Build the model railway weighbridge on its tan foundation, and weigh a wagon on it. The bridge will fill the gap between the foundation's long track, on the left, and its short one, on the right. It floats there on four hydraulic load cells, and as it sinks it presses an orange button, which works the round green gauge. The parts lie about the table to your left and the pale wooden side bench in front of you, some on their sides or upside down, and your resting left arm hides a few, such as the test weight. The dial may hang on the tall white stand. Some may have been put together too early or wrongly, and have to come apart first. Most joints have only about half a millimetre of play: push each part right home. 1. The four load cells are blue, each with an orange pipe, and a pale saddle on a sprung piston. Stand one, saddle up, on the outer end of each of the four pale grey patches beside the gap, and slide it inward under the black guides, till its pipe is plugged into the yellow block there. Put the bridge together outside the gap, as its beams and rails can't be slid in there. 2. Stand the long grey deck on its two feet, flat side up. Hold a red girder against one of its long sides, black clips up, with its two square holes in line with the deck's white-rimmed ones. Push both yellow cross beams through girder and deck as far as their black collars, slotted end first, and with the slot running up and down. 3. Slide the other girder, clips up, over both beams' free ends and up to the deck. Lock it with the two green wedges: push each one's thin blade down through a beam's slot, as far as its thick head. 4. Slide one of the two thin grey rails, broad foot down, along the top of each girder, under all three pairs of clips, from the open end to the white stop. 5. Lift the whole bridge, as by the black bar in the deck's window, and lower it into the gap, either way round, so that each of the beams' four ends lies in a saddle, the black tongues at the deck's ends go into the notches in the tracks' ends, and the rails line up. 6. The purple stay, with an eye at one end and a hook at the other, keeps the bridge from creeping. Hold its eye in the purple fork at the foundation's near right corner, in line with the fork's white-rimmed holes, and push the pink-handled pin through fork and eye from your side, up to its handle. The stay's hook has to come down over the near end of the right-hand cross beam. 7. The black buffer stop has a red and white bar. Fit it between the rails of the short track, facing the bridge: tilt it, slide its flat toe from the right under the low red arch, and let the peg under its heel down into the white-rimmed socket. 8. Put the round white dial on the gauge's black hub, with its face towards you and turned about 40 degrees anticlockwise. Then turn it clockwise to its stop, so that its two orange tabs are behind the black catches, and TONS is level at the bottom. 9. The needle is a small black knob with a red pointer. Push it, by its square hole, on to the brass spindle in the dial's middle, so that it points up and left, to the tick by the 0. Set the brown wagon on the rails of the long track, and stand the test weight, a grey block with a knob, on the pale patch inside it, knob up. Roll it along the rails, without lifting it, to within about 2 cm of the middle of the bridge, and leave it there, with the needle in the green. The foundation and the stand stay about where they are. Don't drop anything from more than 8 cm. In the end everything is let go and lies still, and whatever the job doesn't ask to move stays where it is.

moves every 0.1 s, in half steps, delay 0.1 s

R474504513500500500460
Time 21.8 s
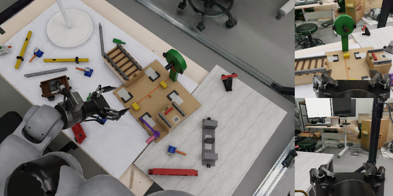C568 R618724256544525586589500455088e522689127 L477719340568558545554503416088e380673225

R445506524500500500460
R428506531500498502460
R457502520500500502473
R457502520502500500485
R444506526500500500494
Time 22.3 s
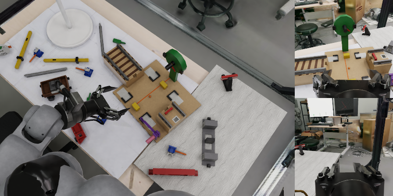C568 R607725260544525586589499455034e516689128 L477719340568558545554503416088e380673225

R430508530
R457502520
R457504520
R443506524499500504500e491490493
R430506530497500507500e493488493
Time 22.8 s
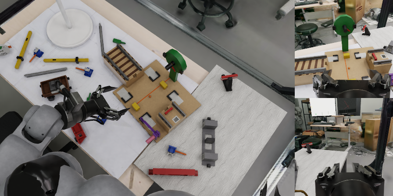C568 R594727266544526586589500455031e510688129 L477719340568558545554503416088e380673225

R457502520
R457502520495498509500
R443508524490500514500
R430502532492500515500
R457498522497500509500e513500496
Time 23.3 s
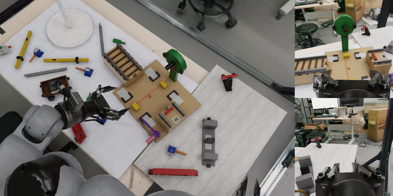C568 R580730272541535584589504455031e508688129 L477719340568558545554503416088e380673225

R459498521494500511500e524506498
R442506526485500519500
R442496530489500518500
R445494532489500518500e513532528
R438500531484500523500e517544540
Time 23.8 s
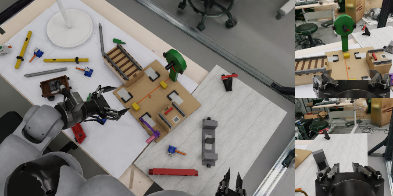C568 R567732277536550579587512452031e511692132 L477719340568558545554503416088e380673225

R450494529491498518500
R450494529491500518500
R440506527483500521500e723534533
R445502524484496515500e664530547
R441502524485496517500e610536575
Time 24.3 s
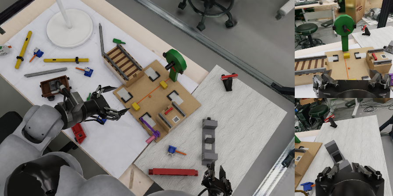C568 R553733283527565571583522449031e533701140 L477719340568558545554503416088e380673225

R434502531483498521500
R454498528488498514500
R452500528491498516500e523532577
R442508526483500521500e510536592
R456502526489500516500
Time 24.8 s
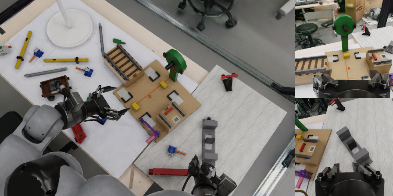C568 R538735288513579561579529446031e550709160 L477719340568558545554503416088e380673225

R454500528489500516500
R440508527483500521500e639478614
R452502526489500518500e692450603
R475510520484500511500e669432609
R450508527483500517500
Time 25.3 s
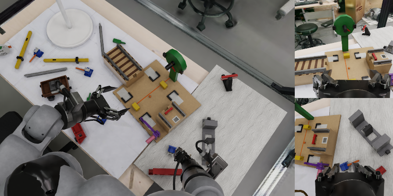C568 R523735294497586550572537441031e567709183 L477719340568558545554503416088e380673225

R466506524488500512500
R459506523488500514500
R451508523485500519500e517482566
R457506523486500515500e516480560
R482504515493502507500
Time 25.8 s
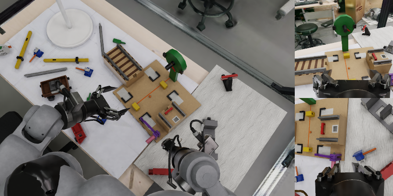C568 R511737299483591538566539436031e579702203 L477719340568558545554503416088e380673225

R482504511495500507500
R475504510493500509500e520478533
R478502514493500509500e529468538
R490504512494500503500
R489504508496502503500
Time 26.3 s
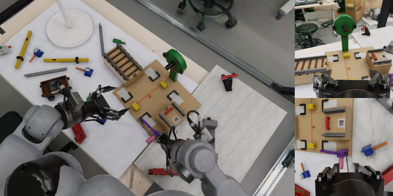C568 R505737302476591533562541433031e583698211 L477719340568558545554503416088e380673225

R485502505497500505500e522472525
R485502505495500505500e533462527
R497504509496500503500
R491504508497500505500
R492502503e515480516
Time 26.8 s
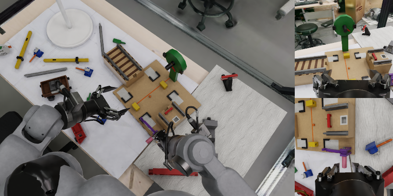C568 R501738303472591530560541431031e586693216 L477719340568558545554503416088e380673225

R496498503e516478513
R506500501
hold
L507506495501514506460
L514514489502530512460
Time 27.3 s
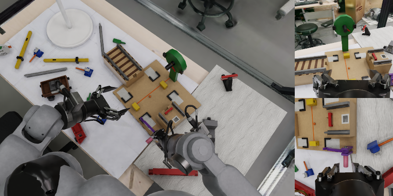C568 R500737304471591529560541431031e587691218 L478719339568559544552503415083e379673227

L514518489503534516460
L512518490501532518466e451458594
L512516490501534516478e456452599
L512518488503536516490
L512518490503534516500
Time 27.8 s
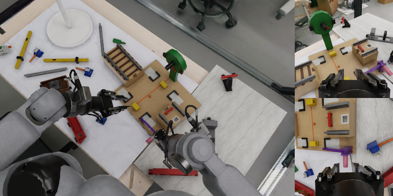C568 R501738304471591529560541431031e587691218 L483723336570567523523509403026e369665248

L514516489501534516500
L516516489501534516500e489458603
L515518491503534516500e495454602
L514520485503534516500
L514520487501534516500
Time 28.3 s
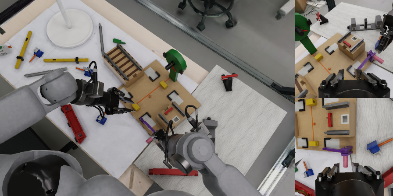C568 R501738304471591529560541431031e587691218 L487728332564577503490512401025e367655273

L516516487501534516500
L514516489503534516500
L514518489503536516500
L514518489501534516500
L514516489501534516500
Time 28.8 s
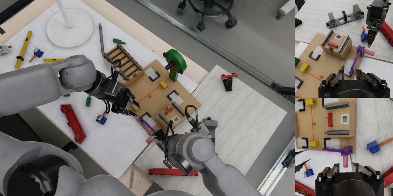C568 R501738304471591529560541431031e587691218 L492732328551585486459510410025e373643299

L512518490503534516500
L506512497502520510500
L503512495500518510500
L507512493500520510500
L507512493502520510500
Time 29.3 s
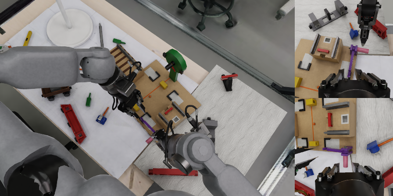C568 R501738304471591529560541431031e587691218 L495735325537590476438505422025e386628319

L501508494501512506500
L501506496501510506500
L506508497501514506500
L508508497501516506500
L508508497501516508500
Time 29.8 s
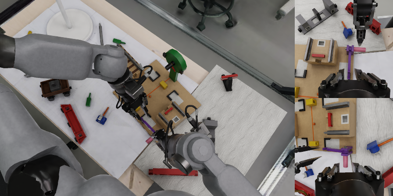C568 R501738304471591529560541431031e587691218 L497737324528592473428502431025e397620328

L506506497499512506500
hold
hold
hold
hold
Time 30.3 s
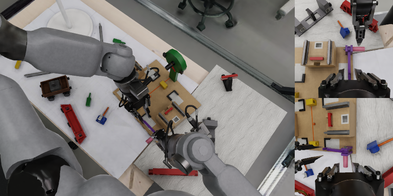C568 R501738304471591529560541431031e588690218 L497738323523593471423499436025e404617332

L505516491
L510534486
Re525468514 L504526487
R494514503e523466518 L501518492
R497524507 L505516495
R489526504500502500500 L505516495
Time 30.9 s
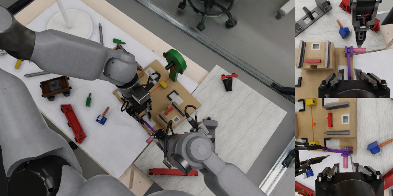C568 R501739304472591530560541431031e590687220 L499744321523593471423499436025e407617334

R487520504 L504514497502498500500
R490512500e513478516 L502508500
R492508501e516472520 L501506496
R499508504 L501508496
R494512501 L501510496
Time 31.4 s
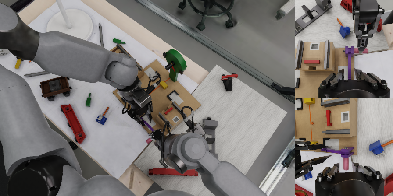C568 R499743305472591530559541431031e591685222 L500746320524593472424500435025e409618335

R492512503 L502510498
R492512503e504488513 L502510498
R492512501e506486513 L502510498
R496504503 L502506500
R496500501
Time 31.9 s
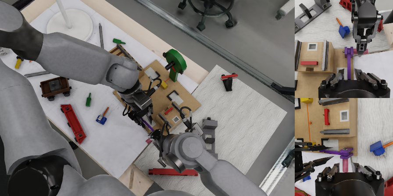C568 R498746306472591530559541431031e591684223 L500749319523593472424499435025e411618336

R496498501500502500469 L502500502500500500475
R496500501500502500469 L502500500500500500475
R496500499500500502482 L500500500500500500486
R496500499498498502487 L500500500500500500494
R496500499500500500487 L500500500500500500494
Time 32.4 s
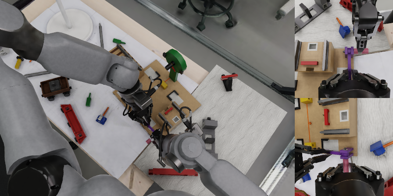C568 R498746306472591530559541430014e591684224 L500749319523593472424499435007e411618336

R498500500500500500487 L500500500500500500494
hold
hold
hold
hold
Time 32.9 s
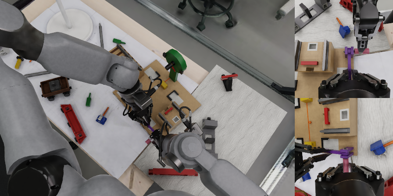C568 R498746306472591530559541430014e591684224 L500749319523593472424499435007e411618336

R498500498500500500507
R495500495
R488500490
R481500483
R477500482
R481500483
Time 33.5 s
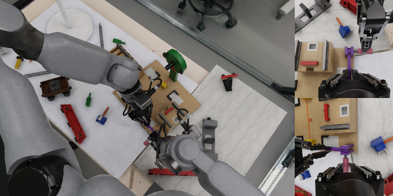C568 R495746304472591530559541430014e591684224 L500749319523593472424499435007e411618336

R485500486e503492508
R492500491e506488509
R495498495
R492498491
R490500490
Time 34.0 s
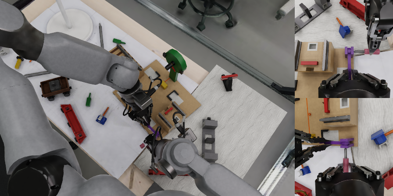C568 R492746302472591530559541430014e591684225 L500749319523593472424499435007e411618336

R490502490
R495502493
R499500494e503492504
Re505492503
hold
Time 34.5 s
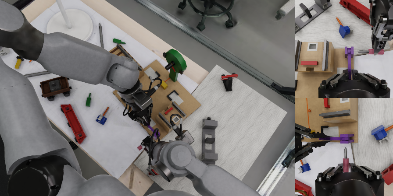C568 R490746300471591530559541430014e590684226 L500749319523593472424499435007e411618336

hold
hold
R505504493495502497500 L500488500
R508506485491502493500 L500478500
R503506483491500493500 L500458500
R504506485491500493500 L498444498
